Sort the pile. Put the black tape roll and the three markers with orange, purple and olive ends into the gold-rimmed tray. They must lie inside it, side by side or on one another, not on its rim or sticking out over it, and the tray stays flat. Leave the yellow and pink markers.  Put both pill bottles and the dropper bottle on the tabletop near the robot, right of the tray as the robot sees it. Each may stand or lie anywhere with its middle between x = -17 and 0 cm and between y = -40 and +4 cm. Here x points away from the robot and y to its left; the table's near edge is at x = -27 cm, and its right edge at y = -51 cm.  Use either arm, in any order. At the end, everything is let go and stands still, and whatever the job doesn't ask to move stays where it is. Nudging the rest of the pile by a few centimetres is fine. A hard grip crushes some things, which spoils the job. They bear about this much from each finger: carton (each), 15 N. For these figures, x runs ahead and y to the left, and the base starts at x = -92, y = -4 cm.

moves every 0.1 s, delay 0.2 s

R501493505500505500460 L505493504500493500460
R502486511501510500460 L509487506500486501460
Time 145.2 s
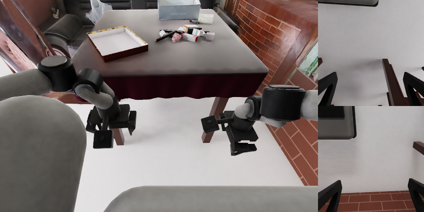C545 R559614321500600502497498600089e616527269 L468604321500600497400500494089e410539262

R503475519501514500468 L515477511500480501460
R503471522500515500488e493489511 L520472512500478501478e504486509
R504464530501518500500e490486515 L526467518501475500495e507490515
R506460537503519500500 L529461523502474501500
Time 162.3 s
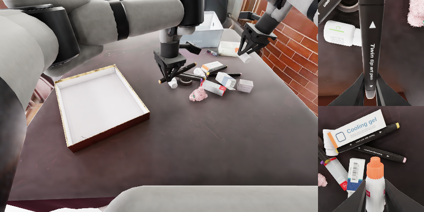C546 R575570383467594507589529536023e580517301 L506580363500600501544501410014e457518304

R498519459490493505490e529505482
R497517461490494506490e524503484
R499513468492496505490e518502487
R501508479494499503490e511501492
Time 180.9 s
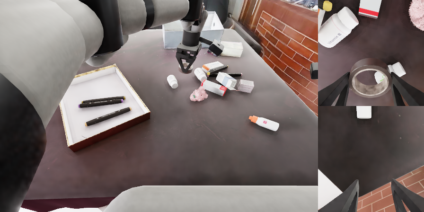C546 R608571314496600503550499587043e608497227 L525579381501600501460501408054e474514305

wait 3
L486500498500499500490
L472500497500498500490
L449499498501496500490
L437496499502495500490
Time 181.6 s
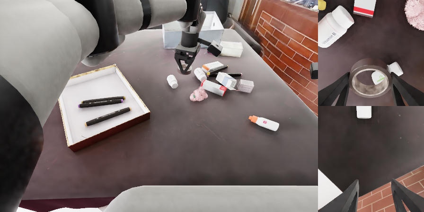C546 R608571314496600503550499586043e608497227 L521581379501600499460499408054e469513304

L427497497501494500490
L425497497501494500490
L426497496502494500490
L428496495502494500490
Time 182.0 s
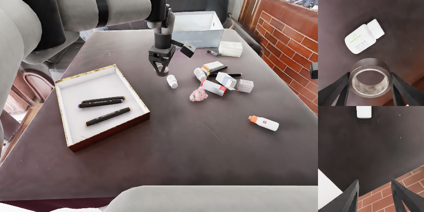C546 R608571314496600503550499587043e608497227 L491580377501600499467499406054e451510298

L429496495502494500490
L429497495501494500490
L435500495501494500490
L440502495501494499490
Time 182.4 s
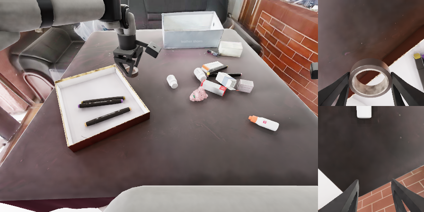C546 R608571314496600503550499587043e608497227 L466579375500600500473500404054e439508291

L452514496501495500490e480510489
L462523498501495500490e484514494
L479529500501497500490
L493528501501498500490
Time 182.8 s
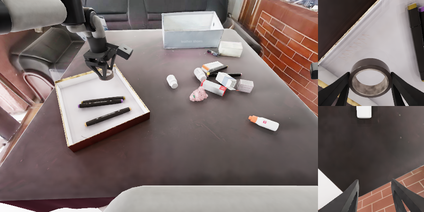C546 R608571314496600503550499587043e608497227 L446584373501600500481500402054e432509286

L498521503
L500515503
L499509503501500501514
L499504503501500501514
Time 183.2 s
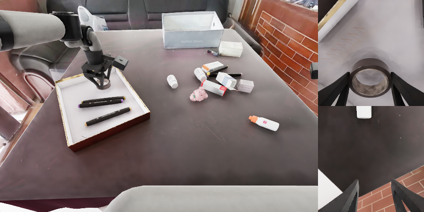C546 R608571314496600503550499587043e608497227 L445593372502600500481500402054e430513286

L499501503501500501513
L499500503
L499501503
L499500503
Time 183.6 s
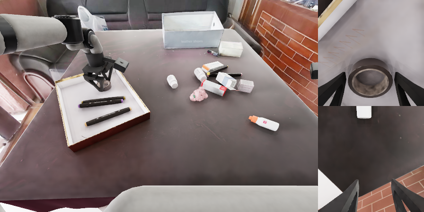C546 R608571314496600503550499587043e608497227 L445593372502600499481500402066e430514287

L499500503
L500500502
hold
hold
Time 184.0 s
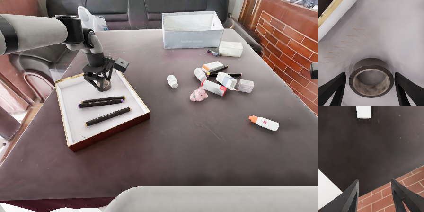C546 R608571314496600503550499587043e608497227 L445593373501600500481500402066e430514287

hold
L500486501
L500473501
L516458501500506500500
L531450502501512499500
L555466504500520498486
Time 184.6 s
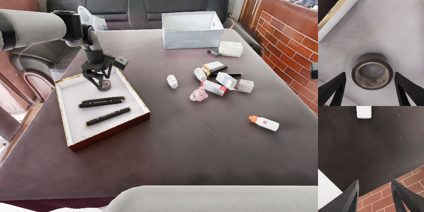C546 R608571314496600503550499587043e608497227 L445587373499600500480500402066e432512287

L570486504500526499486
L578502502498531500492
L576504501498533500500
L573502503499533500500
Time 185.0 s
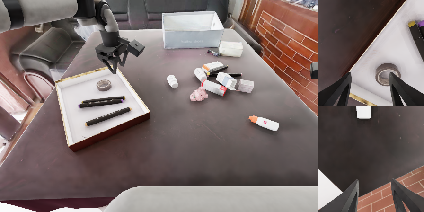C546 R608571314496600503550499587043e608497227 L469578375501600501450502414051e437509290

L569502504500533500500
L563503503499532500500
L558503501499531501500
L545503500499527501500
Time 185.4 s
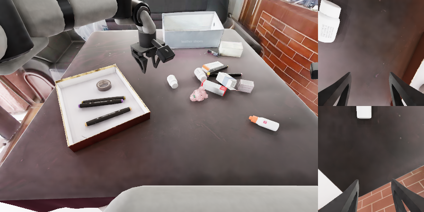C546 R608571314496600503550499587043e608497227 L499578377502600501414502449051e451515301

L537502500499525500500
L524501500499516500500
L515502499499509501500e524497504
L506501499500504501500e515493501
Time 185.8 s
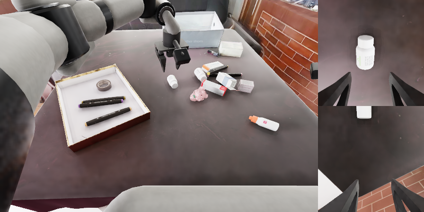C546 R608571314496600503550499587043e608497227 L512579377503600500403503475051e461519306

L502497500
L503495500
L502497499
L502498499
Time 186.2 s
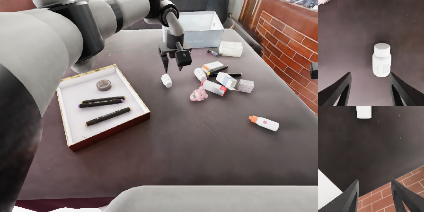C546 R608571314496600503550499587043e608497227 L512580378501600500403501477051e466518307

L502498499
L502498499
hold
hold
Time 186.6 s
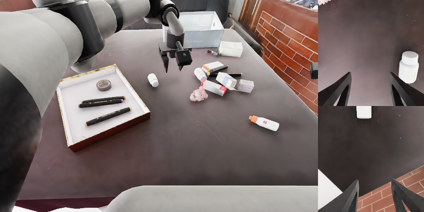C546 R608571314496600503550499587043e608497227 L513579378501600500403501478051e466518307

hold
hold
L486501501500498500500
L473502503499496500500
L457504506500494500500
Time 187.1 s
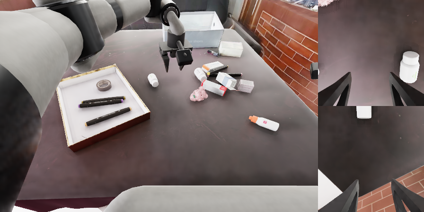C546 R608571314496600503550499587043e608497227 L512579377501600500402501478051e464518306

L451506506500494501500
L458517504500494501500e486501496
L472527503500495500500e492506499
L487529501
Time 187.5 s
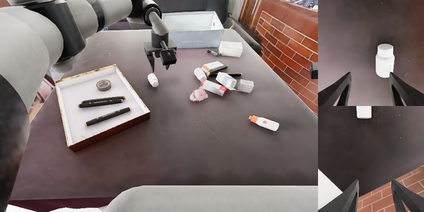C546 R607571314496600503550499587043e608497227 L496581379501600500405502470051e459518305

L493526501
L496520501
L497516500
L497509501500499501460
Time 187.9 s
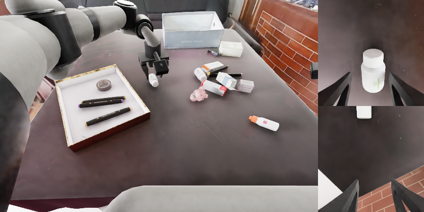C546 R608571314496600503550499587043e608497227 L494591379502600500405502470051e457520305

L498504501500500501460
L499502501500500501462
L499502501500499501471
L498502501500499501471
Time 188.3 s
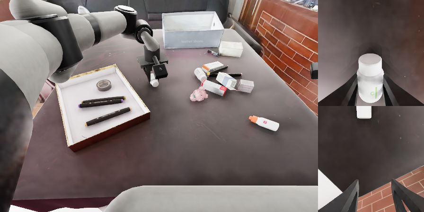C546 R608571314496600503550499587043e608497227 L493593379502600500405502469030e457522305

L498502501500500500471
L498495501
L498490500
L499477500
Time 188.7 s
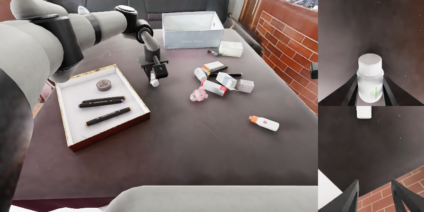C546 R608571314496600503550499587043e608497227 L493593380502600500405502469030e457521305

L500468500
L500466498
L502470494
L502482495
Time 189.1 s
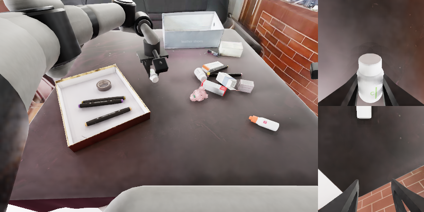C546 R608571314496600503550499587043e608497227 L493584379502600500405502469030e457518304

L500493498
L499499499
L499499499
hold
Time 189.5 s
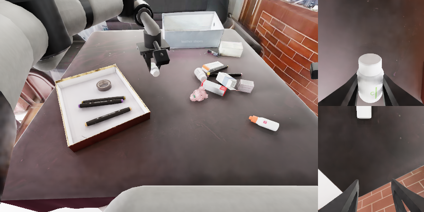C546 R608571314496600503550499587043e608497227 L494580378502600501405502469030e455515303

hold
L506498486
L511499473
L520497455
L523493446
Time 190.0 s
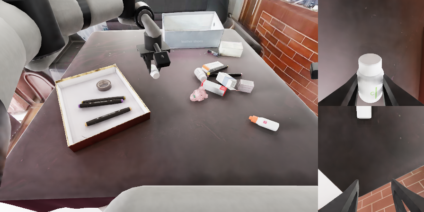C546 R608571314496600503550499587043e608497227 L496581372500600499405500470030e452512300

L525492439
L525492440
L524496443
L524500446e490488484
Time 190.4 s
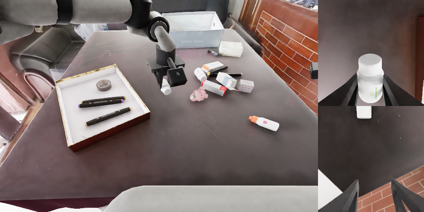C546 R608571314496600503550499587043e608497227 L507580344500600499405500469030e444502290

L519509457e493497492
L515518465
L507525482
L505526491
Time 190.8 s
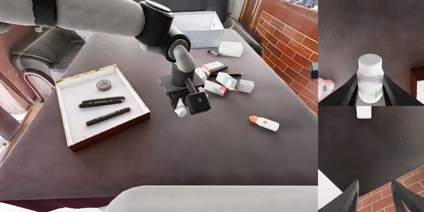C546 R608571314496600503550499587043e608497227 L514584328501600499405501468030e442499286

L505520498
L503517498
L503508501500501500523
L502505502500500500523
